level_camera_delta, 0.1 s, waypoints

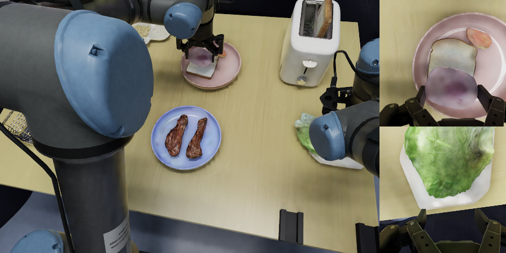R 391 685 295, 28 96 -10, 36 0 93, 76. L -29 680 600, -5 100 1, 98 5 -19, 81. Camera 750, -8 89 46, 100 9 0

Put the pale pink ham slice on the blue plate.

R515482501504498511499 L488491438500500500492
